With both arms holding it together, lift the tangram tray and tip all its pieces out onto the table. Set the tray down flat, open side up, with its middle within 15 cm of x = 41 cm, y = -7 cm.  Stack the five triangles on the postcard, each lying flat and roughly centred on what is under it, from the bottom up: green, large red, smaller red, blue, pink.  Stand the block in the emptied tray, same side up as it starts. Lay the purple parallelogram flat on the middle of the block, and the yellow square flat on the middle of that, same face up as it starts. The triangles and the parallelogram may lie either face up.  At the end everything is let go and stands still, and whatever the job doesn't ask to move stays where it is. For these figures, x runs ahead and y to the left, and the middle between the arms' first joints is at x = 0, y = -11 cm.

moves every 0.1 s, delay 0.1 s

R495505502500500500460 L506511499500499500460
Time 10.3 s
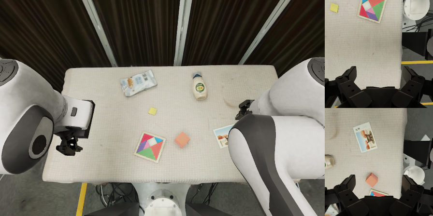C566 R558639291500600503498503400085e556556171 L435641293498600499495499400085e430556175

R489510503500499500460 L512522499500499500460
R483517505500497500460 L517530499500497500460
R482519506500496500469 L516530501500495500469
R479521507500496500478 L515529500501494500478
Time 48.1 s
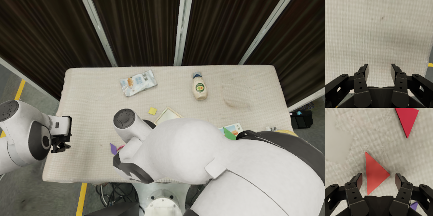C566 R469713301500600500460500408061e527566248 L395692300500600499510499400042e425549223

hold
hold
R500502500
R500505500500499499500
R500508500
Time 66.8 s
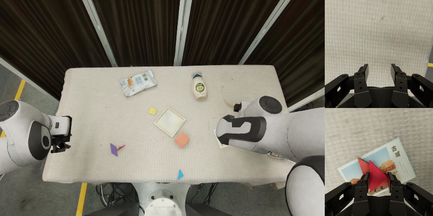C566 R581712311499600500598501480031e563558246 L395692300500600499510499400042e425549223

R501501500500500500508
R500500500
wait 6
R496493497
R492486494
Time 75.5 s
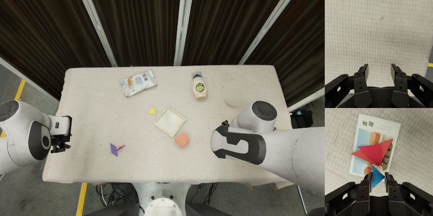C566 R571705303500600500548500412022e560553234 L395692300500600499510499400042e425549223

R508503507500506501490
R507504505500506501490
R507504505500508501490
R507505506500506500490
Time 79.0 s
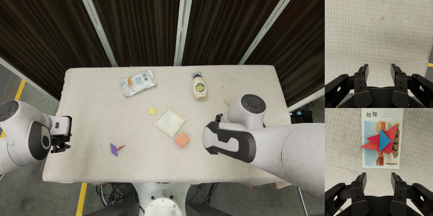C566 R561702308500600501530501405046e557552233 L395692300500600499510499400042e425549223

R467495495500498500500
R467495495500497500500
R467496495500498500500
R467497496499498499500
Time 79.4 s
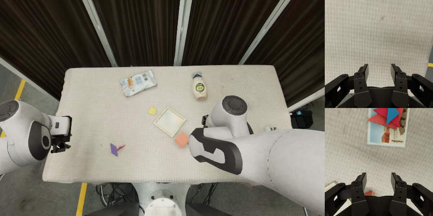C566 R546700306499600501533501406046e554551230 L395692300500600499510499400042e425549223

R466498495499497499500
R466497496
R467498496500498500500
R467498496
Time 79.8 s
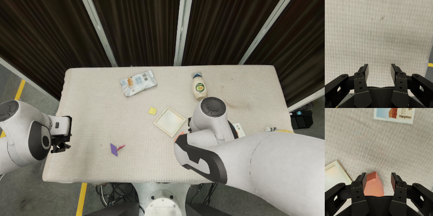C566 R531699304500600500537500407046e551551230 L395692300500600499510499400042e425549223

R466499497500498500500
R466500497500497500500
R467501497499497500500
R467500496
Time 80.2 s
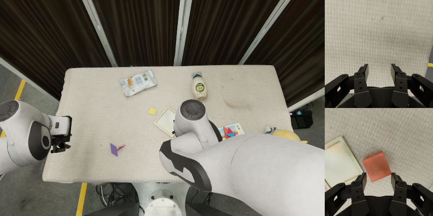C566 R517699302499600501541501409046e547552230 L395692300500600499510499400042e425549223

R466500497500498499500
R466500497500497499500
R467502497
R467501498500498500500
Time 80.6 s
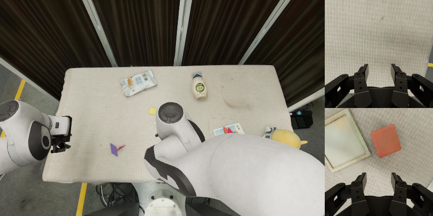C566 R502699300500600500544500410046e543553232 L395692300500600499510499400042e425549223

R466502497500497500500
R466502496500498499500
R467502497500498499500
R467502498500497499500
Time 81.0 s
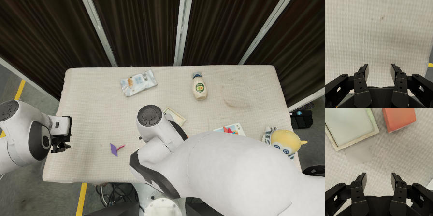C566 R487700299500600501547501412046e539555235 L395692300500600499510499400042e425549223

R467503497
R467504498499498500500
R466504498500497500500
R467504497
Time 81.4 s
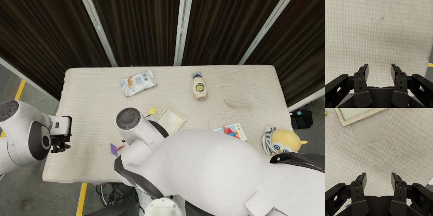C566 R473701297499600500551501414046e533558239 L395692300500600499510499400042e425549223

R470504497500498499500
R473504498500497499500
R478504500500498499500
R481505499500498499500
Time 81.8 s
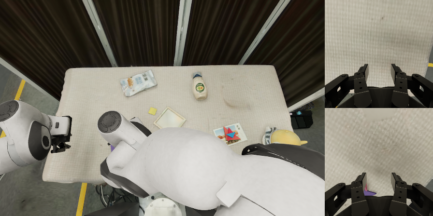C566 R460703295500600500554501416046e528562242 L395692300500600499510499400042e425549223

R490503500
R492502501500499500500
R492502500500498500500
R490503499
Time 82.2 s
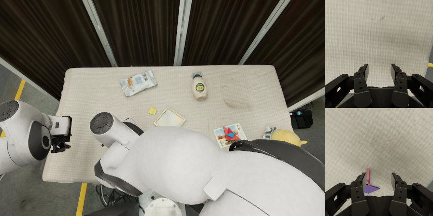C566 R455705295500600500555500417046e525564244 L395692300500600499510499400042e425549223

R492504500
R495503501500499499500
R494503501
R495502501
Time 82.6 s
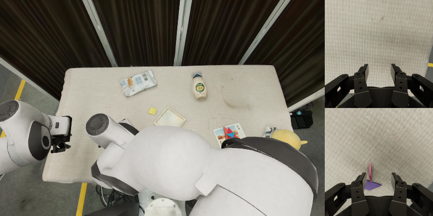C566 R452706294500600500557500418046e523566245 L395692300500600499510499400042e425549223

R497503501
R498504501
R497505501
R498502502
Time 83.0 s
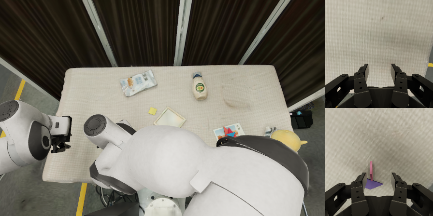C566 R450708294500600500557500418046e522567246 L395692300500600499510499400042e425549223

hold
hold
hold
hold
R500502498500500500510
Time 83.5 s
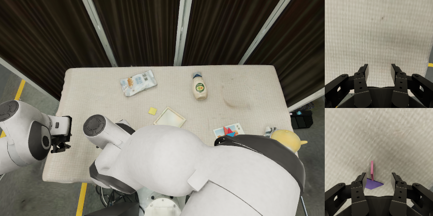C566 R450708294500600500557500418046e521567246 L395692300500600499510499400042e425549223

R500505496500500500510
R499509495500502500508
R499510496501504500500
R501509497
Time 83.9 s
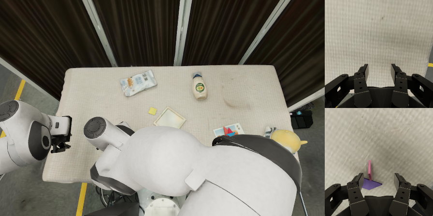C566 R450709293500600500556500417056e521568247 L395692300500600499510499400042e425549223

R502506496500501500500
R502506496500502500500
R501504498
R501503497
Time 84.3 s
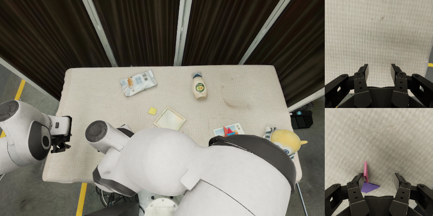C566 R450713291501600500553500415056e520568247 L395692300500600499510499400042e425549223

R503500495
R504500495
R502500496
R500500499
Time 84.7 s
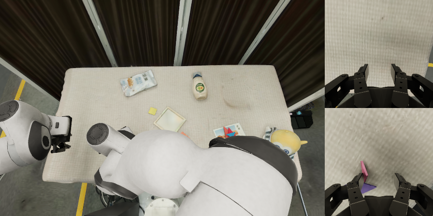C566 R451713290501600500553500415056e520568246 L395692300500600499510499400042e425549223

hold
hold
hold
R499501507500498500480
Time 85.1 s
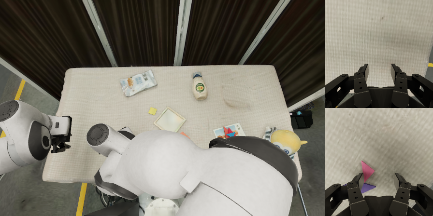C566 R451713289500600500553500415056e520568246 L395692300500600499510499400042e425549223

R498501511500496500480
R498502512499496500483
R499502508499496500493
R498501506500495500500
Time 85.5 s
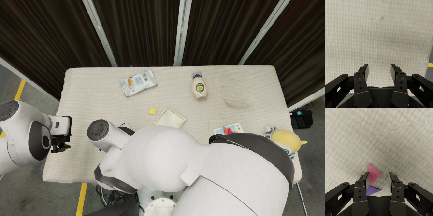C566 R451713293500600501556500417036e520569248 L395692300500600499510499400042e425549223

R498501504500496500500
R499503502
R500506500
R500506500
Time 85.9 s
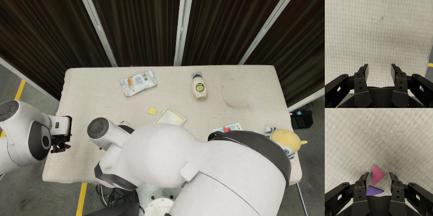C566 R450714295500600501560500420036e519570249 L395692300500600499510499400042e425549223

R499505500
R500502501
hold
hold
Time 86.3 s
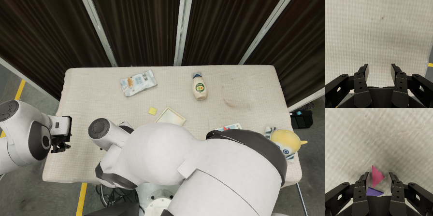C566 R450716295500600500560500420036e519571250 L395692300500600499510499400042e425549223

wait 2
R500500500500500500464
R500500500500500500464
R500500500500500500467
R500500500500500500476
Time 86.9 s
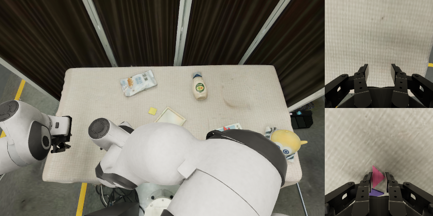C566 R450715295500600500560500420023e519571250 L395692300500600499510499400042e425549223

R500500500500500500478
R500500500500500500478
R500500500500500500478
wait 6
R512487501
R525473502
R536471503
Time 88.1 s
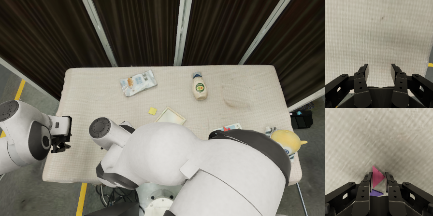C566 R453713296500600501560501420022e521569249 L395692300500600499510499400042e425549223

R535481501
R529493500
R529493502
R532490503
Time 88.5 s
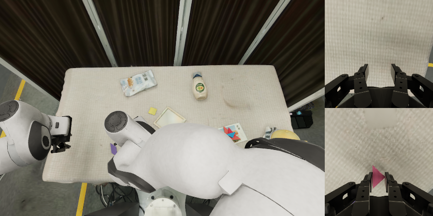C566 R467706297501600501560500420022e530562244 L395692300500600499510499400042e425549223

R534491502
R534494501
R533494502
R533494502
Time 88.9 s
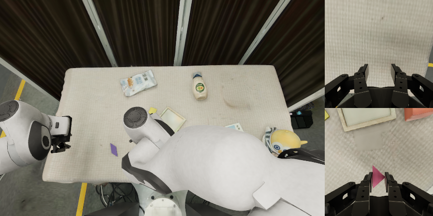C566 R482703299501600501560500420022e537557240 L395692300500600499510499400042e425549223

R533495503
R534496502
R534496503
R534496503
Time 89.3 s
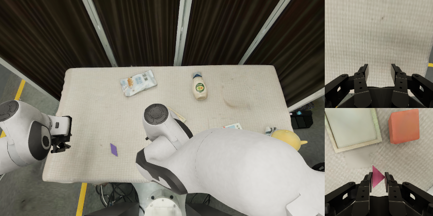C566 R494701300500600500560500420022e541555236 L395692300500600499510499400042e425549223

R534497503
R534498503
R534498503
R534498503
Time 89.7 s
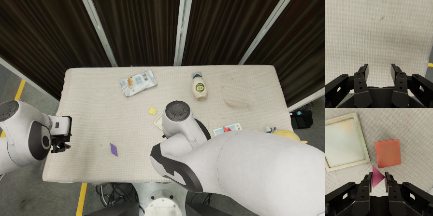C566 R509700302500600500560500420022e546553233 L395692300500600499510499400042e425549223

R534498503
R534499503
R534499503
R534499503
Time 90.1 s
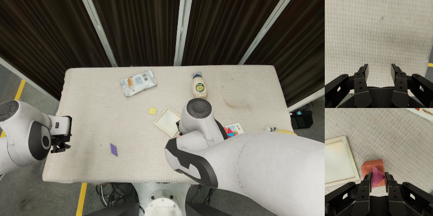C566 R525700304500600500560500420022e550552231 L395692300500600499510499400042e425549223

R534500503
R534500503
R534501503
R534501503
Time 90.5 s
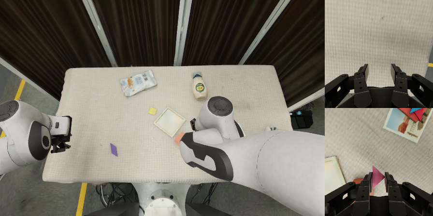C566 R540700305500600500560500420022e553551230 L395692300500600499510499400042e425549223

R533501503
R533503504
R533504504
R534505505
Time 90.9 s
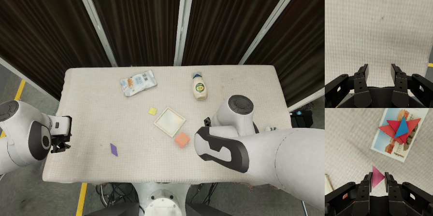C566 R555701307500600500560500420022e556552231 L395692300500600499510499400042e425549223

R533505504
R530505504
R526506504
R521506504
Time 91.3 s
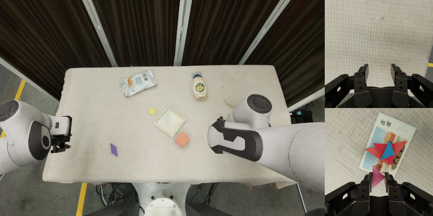C566 R567703308500600500560500420022e559553234 L395692300500600499510499400042e425549223

R519506503
R510503502
R509503502
R508504502
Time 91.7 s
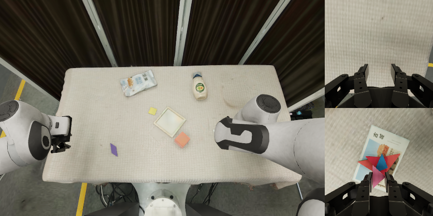C566 R575705309500600500560500420022e561554238 L395692300500600499510499400042e425549223

R509505501
R507505501
R505503501
R506504501
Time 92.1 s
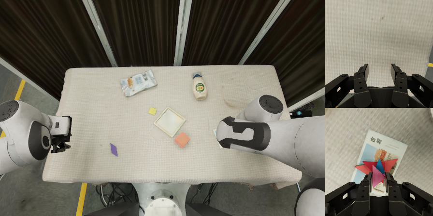C566 R578707309500600500560500420022e562555240 L395692300500600499510499400042e425549223

R505503501
R502504501
R501505501
R502506501
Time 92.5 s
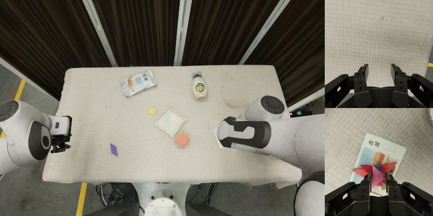C566 R580709309500600500560500420022e563556242 L395692300500600499510499400042e425549223

R501503501
hold
hold
hold
R500500500500501500540 L504502500500502500494
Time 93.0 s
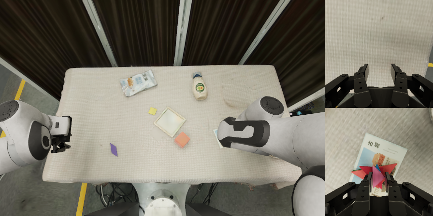C566 R580710310500600500560500420022e563557243 L395692300500600499510499400042e425549223

R500500500500501500540 L508504499500503500494
R496495500500500500540 L514506499500510500500
R493489500500499500538 L516506499500517500500
R485485498500499500529 L519508498500519500500
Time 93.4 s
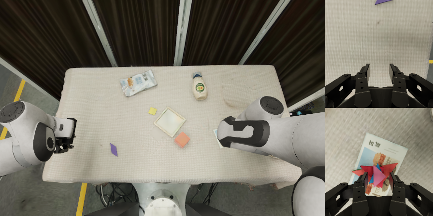C566 R580709310500600501561501420044e563556242 L400694300500600499498499400036e425549223

R480486496499499500520 L521509498501519500500
R472489496499498500511 L525511497501518500500
R469490497500498500500 L527511497500518500500
R467491496500498500500 L527511497500519500500
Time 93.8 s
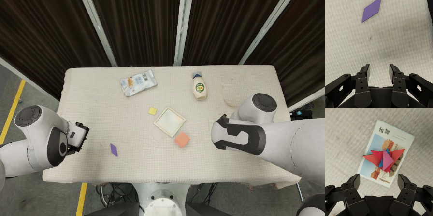C566 R570704309500600500563500422069e560553236 L409698299500600499469499405036e427549225

R467492494 L526511498500519500500
R467494496500498500500 L525511498500518500500
R466494497 L526511498500518500500
R467496496500498499500 L524510498501518499500
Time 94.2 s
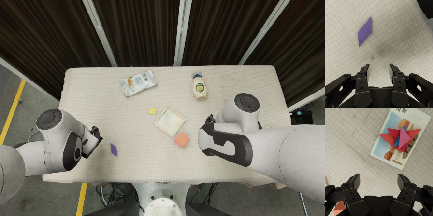C566 R555701308499600501565501424069e556552232 L421702298499600499442499418036e429550228

R467496496 L521510497500518499500
R467497496500498500500 L517508498500519500500
R467498496 L517507500500519500500
R470499497499499500500 L515507500501519500500
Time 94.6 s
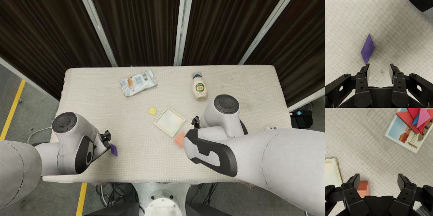C566 R541700306500600501568501427069e553551231 L430706296499600499421499439036e431551232

R473499498499498499500 L513507499500518500500
R477500499500498499500 L511507498500518500500
R480501498500498500500 L511506499500518500500
R490501499 L506504500500510500500
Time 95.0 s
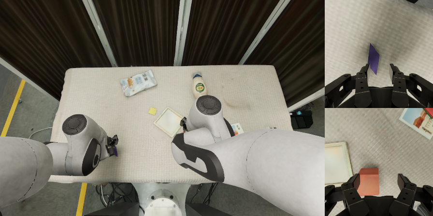C566 R530699306500600500570500429069e551552231 L435708296499600499408499461036e432552234

R492501500 L505503500500507500500
R491502500500499500500 L505503501500509500500
R489502499 L505503500500507500500
R492502500 L504504501
